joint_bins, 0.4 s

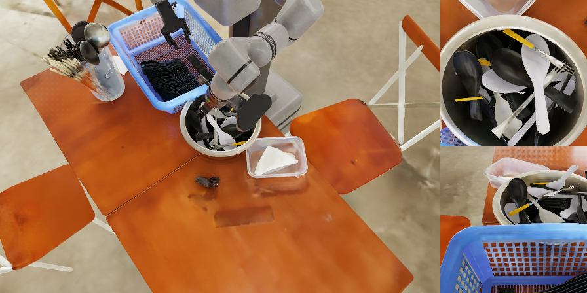R joints 34 94 -113 -123 -109 -75 165, 213 32 175, 2 67 -74, 99 -9 -6, 44. L joints -50 -62 97 38 89 111 86, 347 326 223, -9 -41 -91, 99 5 -13, 36. Camera 629 697 916, -30 -33 -89, -75 66 0

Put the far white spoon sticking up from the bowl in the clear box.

128 128 128 128 128 128 128 177 134 124 131 114 133 120 149 132
